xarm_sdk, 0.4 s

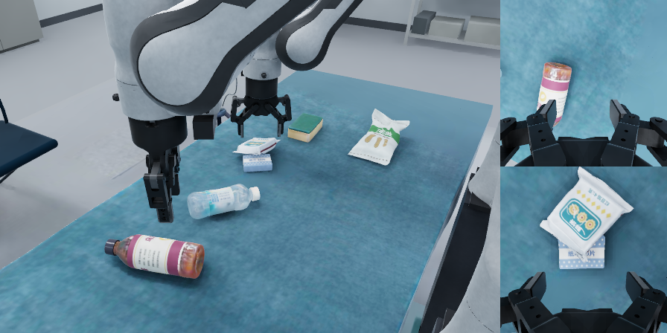R 555 -78 101, 0 3 -100, -84 -55 -1, 85. L 479 361 223, 0 0 -100, -49 87 0, 57. Camera 123 743 621, 41 -72 -55, -87 -49 0
right.set_servo_cartesian([555.4, -77.7, 100.8, -179.2, 1.3, -56.7])
right.set_gripper_position(849)
left.set_servo_cartesian([478.8, 361.2, 222.8, 179.7, 0.1, -150.7])
left.set_gripper_position(575)

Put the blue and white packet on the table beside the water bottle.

right.set_servo_cartesian([559.3, -76.7, 97.9, -180.0, 0.4, -55.7])
right.set_gripper_position(850)
left.set_servo_cartesian([478.9, 361.2, 222.8, 179.7, 0.0, -150.8])
left.set_gripper_position(580)
